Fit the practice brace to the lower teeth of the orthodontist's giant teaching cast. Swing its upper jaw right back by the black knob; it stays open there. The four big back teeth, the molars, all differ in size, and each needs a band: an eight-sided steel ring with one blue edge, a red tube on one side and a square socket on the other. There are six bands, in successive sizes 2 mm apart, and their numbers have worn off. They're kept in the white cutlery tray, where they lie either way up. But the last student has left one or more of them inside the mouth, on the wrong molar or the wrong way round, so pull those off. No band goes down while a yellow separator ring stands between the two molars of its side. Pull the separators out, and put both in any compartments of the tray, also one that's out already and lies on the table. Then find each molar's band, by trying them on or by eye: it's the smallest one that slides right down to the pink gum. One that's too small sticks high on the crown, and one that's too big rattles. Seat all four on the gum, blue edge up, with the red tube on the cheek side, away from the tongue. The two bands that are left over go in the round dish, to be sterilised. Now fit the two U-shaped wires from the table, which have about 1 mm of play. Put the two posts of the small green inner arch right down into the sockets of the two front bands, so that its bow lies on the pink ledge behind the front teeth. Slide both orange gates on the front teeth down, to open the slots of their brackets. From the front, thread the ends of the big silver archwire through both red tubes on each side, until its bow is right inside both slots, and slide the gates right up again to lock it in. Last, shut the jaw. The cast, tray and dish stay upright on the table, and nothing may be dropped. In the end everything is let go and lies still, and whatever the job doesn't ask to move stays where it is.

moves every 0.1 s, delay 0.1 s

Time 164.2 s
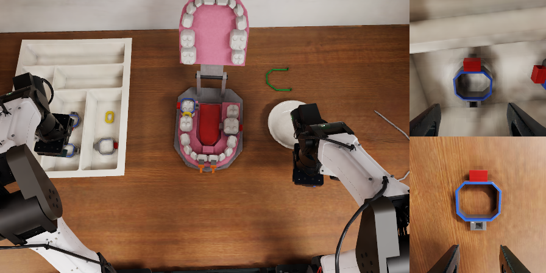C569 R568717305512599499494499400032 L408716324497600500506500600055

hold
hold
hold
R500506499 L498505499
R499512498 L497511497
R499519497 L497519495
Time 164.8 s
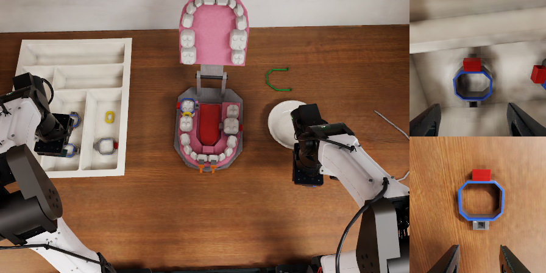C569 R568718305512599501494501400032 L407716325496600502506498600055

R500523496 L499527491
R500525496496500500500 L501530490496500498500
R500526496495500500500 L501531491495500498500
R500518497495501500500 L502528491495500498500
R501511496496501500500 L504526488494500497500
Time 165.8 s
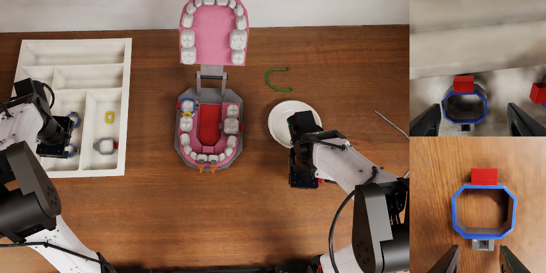C569 R568726305512599500494501400032 L406723324496600503505498600055

R500503498 L502509494497501499500
L500503498
hold
hold
hold
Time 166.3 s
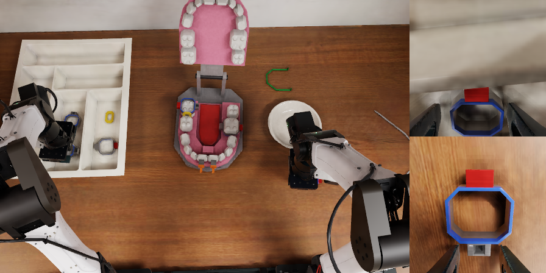C569 R568727305512599499494500400032 L407726323497600500506500600055

hold
hold
R500500501500501500475 L500500501500500500472
R500500501500501500475 L500500500500499500472
R500500501500500500490 L500500500500500500487
R500500501500500500492 L500500500500500500490
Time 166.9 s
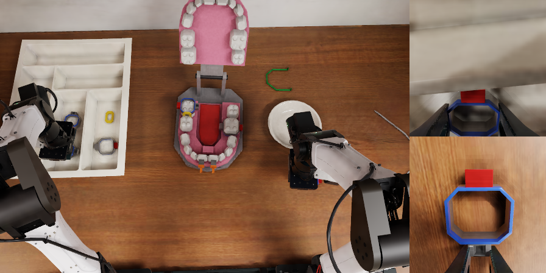C569 R568727305512599499494500400016 L407726323497600500506500600038

R500500501500500500492 L500500500500499500490
R500500501500500500493 L500500500500499500490
R500494507503501501490 L499493505502500501490
R500489513506501501490 L499487510504500502490
R499472515506501501490 L497471512505500502490
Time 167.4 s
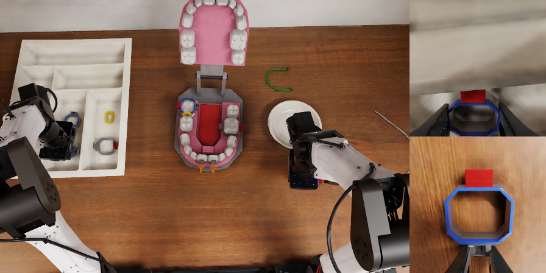C569 R568727305511599499494500400016 L407726323497600500506500600038

R498456514506500501490 L496455514506500503490
R505438512506493501490 L502433515507504503490
R512428509506485502490 L509417515509508504490
R526438507505468502490 L534423521513523505490
R535453507504453502490 L558438526515538506490
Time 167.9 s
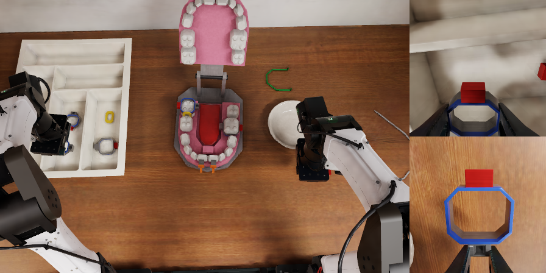C569 R571707307509600501503500400016 L410708324496600501512500599038

R541467503502441500490 L577454523513548505490
R541472502501434499490 L581463517511552505490
R541472502502430498490 L580469512511552506490
R540471503503429496490 L580470511512553506490
R539471502504428495490 L580470512513552506490
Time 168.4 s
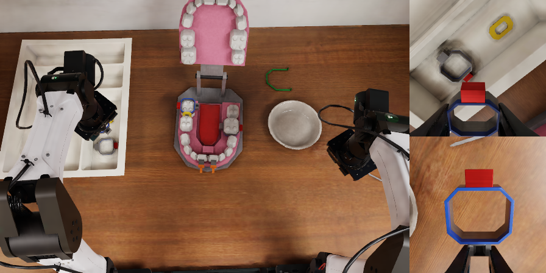C569 R589698308505600504565500424016 L444696332497598517571490569038

R538471502505428493490 L580471512513552506490
R536471502505430492490 L581473513514551506490
R534472502505432491490 L583472517515551505490
R525476503504445492490 L584475519515550505490
R517481503504456493490 L585483519514549506490
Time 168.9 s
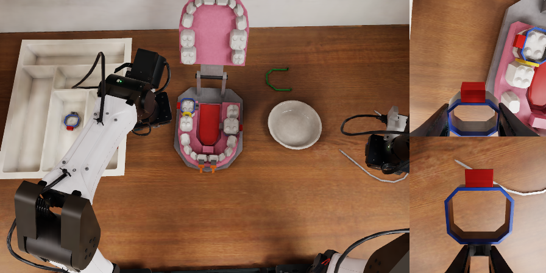C569 R604691309507599512599495490016 L479691336507595530599490507038

R507488503503471496490 L585491517513547507490
R502491502502483498490 L585493517513545506490
R499492502502490499490 L585495517514544506490
R500492503503495500490 L586497517514542505490
R500493503503497500490 L586500515515541505490
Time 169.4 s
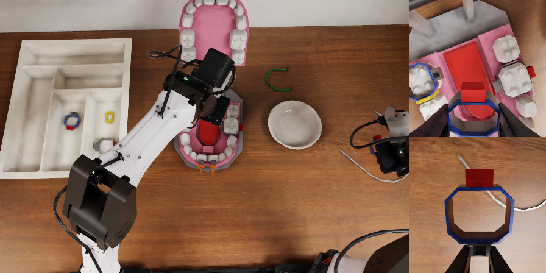C569 R605689308506599513599492513016 L513694342518592534587501450038

R500493503503498500490 L587501515516540504490
R500494502 L587501514518539503490
R500495501 L587501514519538502490
R500496500 L580504510518534502490
R500497500 L573507506517530502490
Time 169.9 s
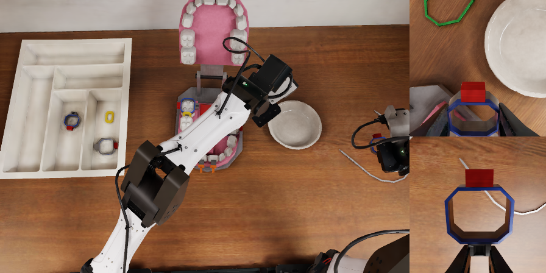C569 R605688309506599515599492515016 L547702348531587538554517417038

R500497500 L554511500512522501490
R500497500 L538514495508516501490
R500497500 L524510494504510500490
R500498500 L519506495503507499490
L516496497503504498490
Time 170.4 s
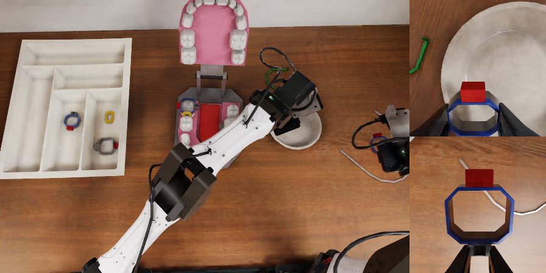C569 R605688309506599515599492515016 L558715346534586537536525410038

L515489497503503497490
L514486498503503497490
L513485499503503496490
L512486499503503496490
L512487498502502497490
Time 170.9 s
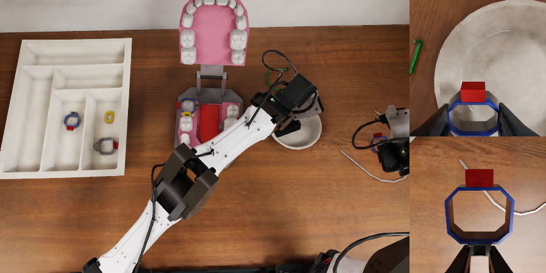C569 R605688309506599516599492515016 L560715346535586538535526410038

L510488498502502497490
L508490498501502498490
L503497498
L501497501
hold
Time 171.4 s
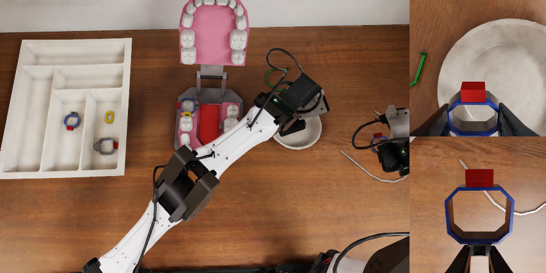C569 R605688309506599515599492515016 L562712346537584539534527410038

hold
L499502500
L499502500
L499502500
L500508498
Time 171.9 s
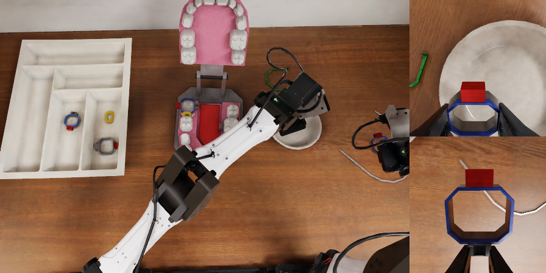C569 R605688309506599516599492515016 L562711346537584539534527410038

L501515497
L501524496
L498533493497500502490
L497533493497500502490
L497533493497500502490
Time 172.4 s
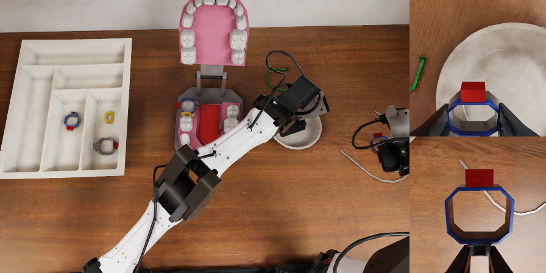C569 R605688309506599516599492514016 L563716347539583541534528410038

L497525492497500502490
L497519493497500502490
L497513494
L498511494
L498511494
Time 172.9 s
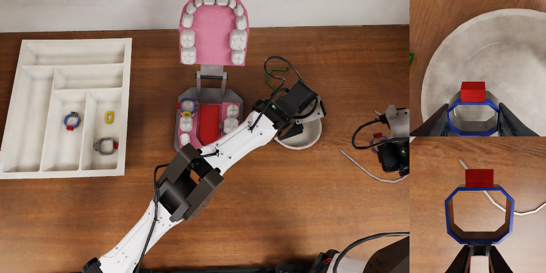C569 R605688309506599516599492514015 L563719347538583540534528410038

L498511494
L498509495
L500505496
L501502497
hold
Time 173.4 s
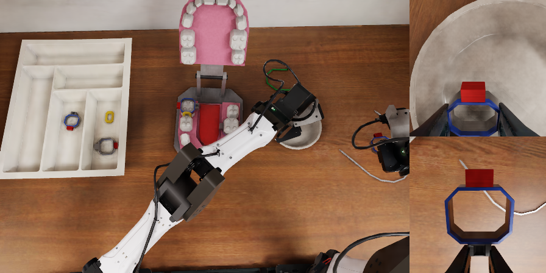C569 R605688309506599516599492514015 L562722345537585538533527410038

hold
hold
hold
hold
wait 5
L499499501500499500514
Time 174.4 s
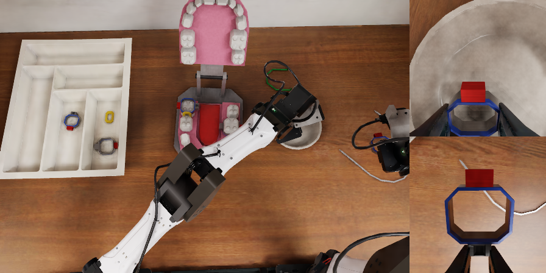C569 R605688309506599516599492514015 L563722345537585538533526409040

L500499501500500500510
L500499501501500500506
hold
hold
hold
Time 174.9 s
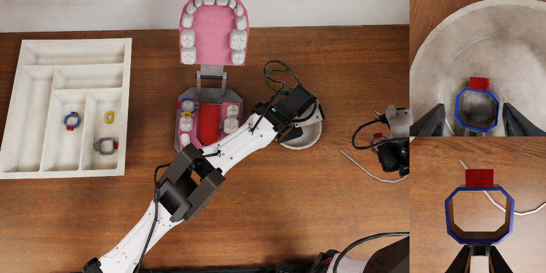C569 R605688309506599516599492514015 L563722345537584539534526410048

hold
L499492503501499499500
L500484506502499498500
L502467508505499495500
L504450510507499493500
L504430510511499489500
L503413509513499486500
L476416508509505494500
L451430507503510502500
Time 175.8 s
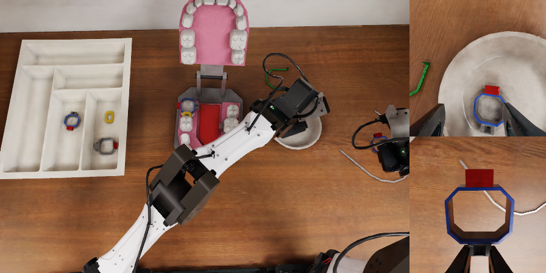C569 R605688309506599516599492514015 L563705346545577545536530412048

L429453507497516509484
L418469512495518511484
L417478509493521509492
L423478504492523506500
L427474502492523500500
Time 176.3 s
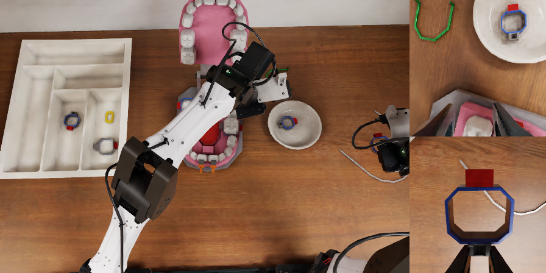C569 R605688309506599515599492514015 L527699347534591522517518403032

L430467506494521495500
L431462510496519490500
L431463511496517487500
L439478511498514485500
L446497511498512485500
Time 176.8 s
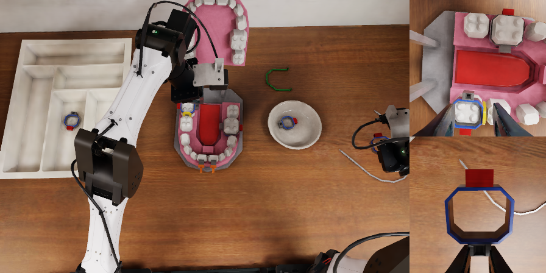C569 R605688309506599515599492514015 L490689349542591501502500400032

L465518507498509488500
L482527507501507491500
L495526503501505493500
L499522498500504495500
L499510499501502496500
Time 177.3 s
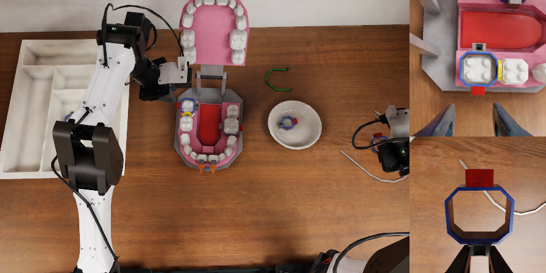C569 R605688309506599515599492514015 L482700351547588498498499400032

L500502498500502496500
L500495500501501496500
L500493501502501497500
L499493501502501497500
L499493501502501497500
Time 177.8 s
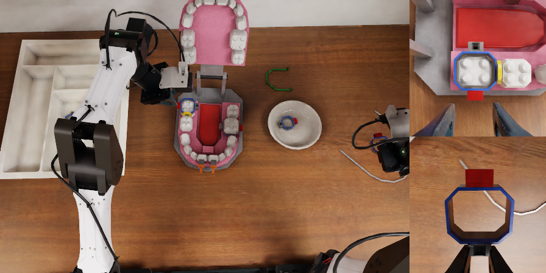C569 R605688309506599515599492514015 L482702350548587497497498400032

L499493501501500497500
L500494501
L500495501
L501495500
L500496500
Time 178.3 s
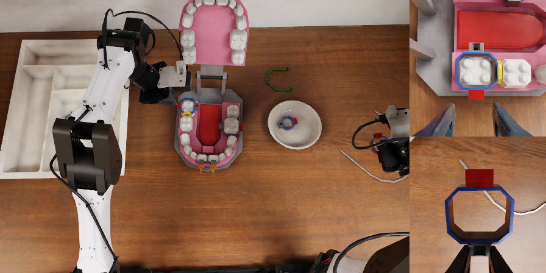C569 R605688309506599515599492514015 L482701350550586497497499400032

L500496501
L500496501
L499496501
L500496502
L500496502
L500497502
L500497502
L500497501
L500498501
hold
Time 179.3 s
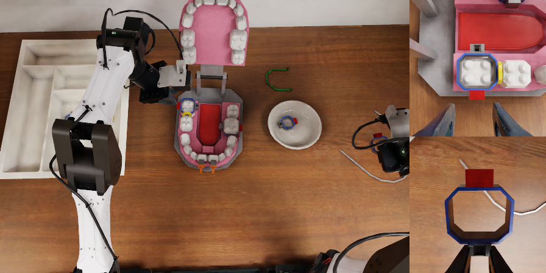C569 R605688309506599515599492514015 L482700351551586498497500400032

hold
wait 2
L501506498
L503512495500501500500
L503521493
L502529490497501501500
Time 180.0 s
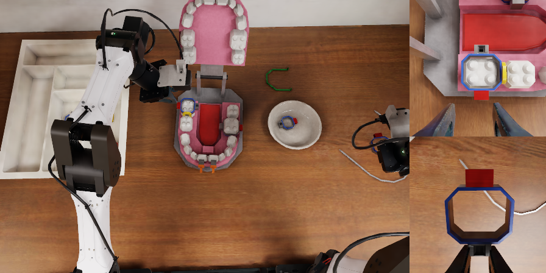C569 R605688309506599515599492514015 L483701351551586501497503400032

L502531491496501501500
L501529493496500501500
L501522494497500501500
L501519493496500501500
L500516492495501501500
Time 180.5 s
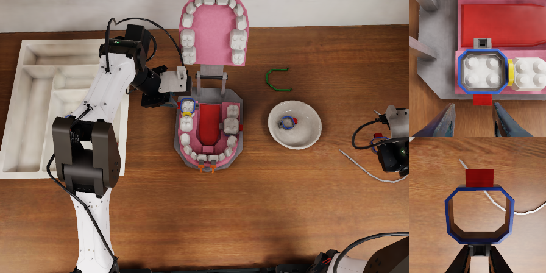C569 R605688309506599515599492514015 L483707351551586501497504400032

L501514493496501501500
L501514493496501501500
L501514493496500501500
L501514493496500501500
L501512495497500501500
L501508498
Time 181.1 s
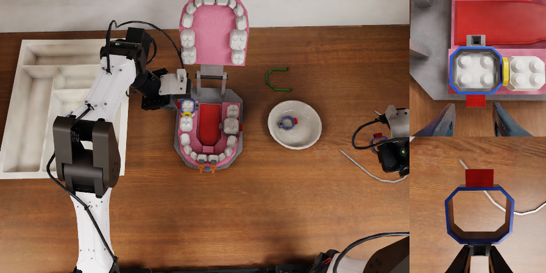C569 R605688309506599515599492514015 L482708350551586499497501400032

L501507498
L501506498
L501506498
L500504500
L500504500
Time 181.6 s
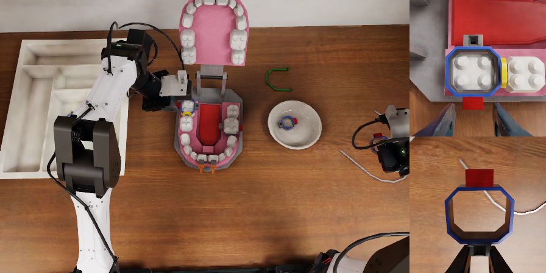C569 R605688309506599515599492514015 L483709350551586499496501400032

L499503500
hold
hold
hold
L500500500499500500475
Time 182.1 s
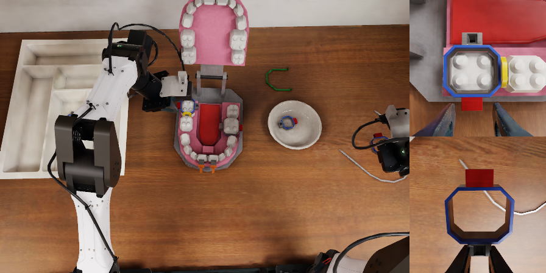C569 R605688309506599515599492514015 L483710349550586498496500400032

L500500500499500500475
L500499501500500500491
L500499501500500500492
L500499501500500500492
L500499501500500500492
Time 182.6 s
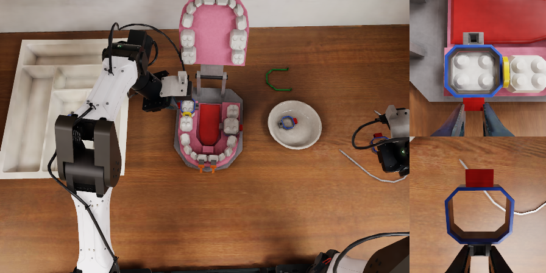C569 R605688309506599515599492514015 L483710350550586499496501400016

L501492504502500499490
L501485506504500499490
L501469508506500499490
L502453509507500499490
L509437507505498499490
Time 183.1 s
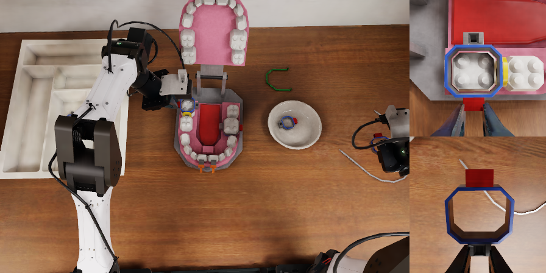C569 R605688309506599515599492514015 L482706350550587498496500400016

L517428503503497500490
L544450499500490502490
L566480495497484504490
L578504487492478504490
L579509486491473504490
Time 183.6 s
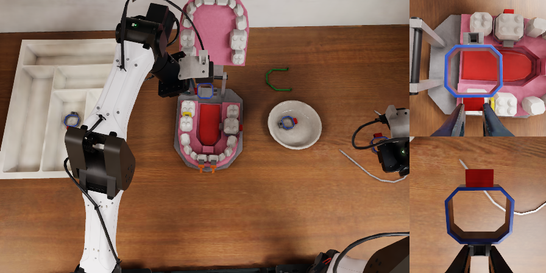C569 R605688309506599515599492514015 L503689349547588502504500400016

L572513485489469503490
L569514487490466502490
L570516488490464499490
L571515489491463497490
L572513489491462494490
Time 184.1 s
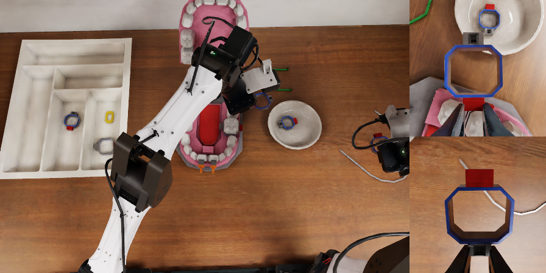C569 R605688309506599515599492514015 L541698341545589509540489409016

L573509492493461491490
L566507494494464489490
L559508495495467488490
L539513498496476491490
L523519499498484494490
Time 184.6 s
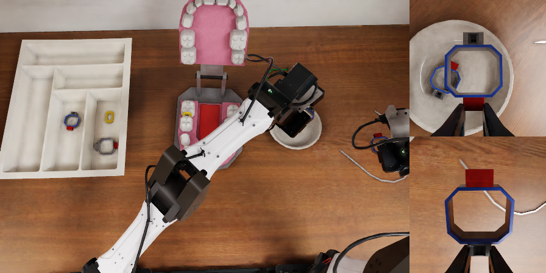C569 R605688309506599515599492514015 L567706335550585519565478427016

L509517500499490497490
L501520499500495500490
L499511499501497500490
L500503500
L499497501
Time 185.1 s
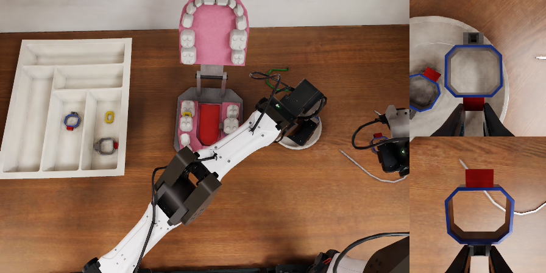C569 R605688309506599515599492514015 L570713334551584520569474433016

L500494502
L500493502
L500494502
L500492502
L500491502
